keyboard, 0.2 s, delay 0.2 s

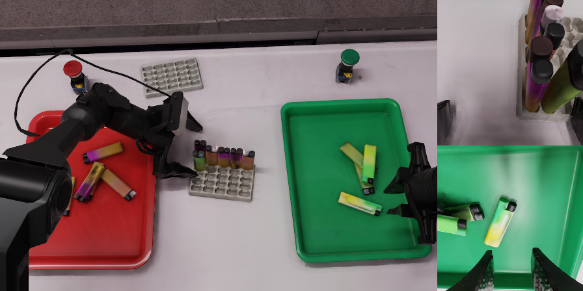R 299 779 265, -28 95 11, -4 10 -99, 30. L -51 851 396, 71 70 -8, -7 -4 -100, 99. Camera 871, 0 90 43, 100 0 0

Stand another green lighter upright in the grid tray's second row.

R> d4 f4 s1 k1 e4 j3 x1
